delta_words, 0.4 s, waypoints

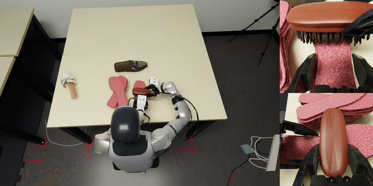R 22 911 475, -86 50 8, 11 3 99, 43. L -4 954 433, 5 50 87, 99 8 -11, 58. Camera 1031, -1 89 46, 100 1 0

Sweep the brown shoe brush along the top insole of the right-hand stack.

R left 2 down 22 tipaway 0 close 43 L left 1 down 5 tipaway 0 close 13
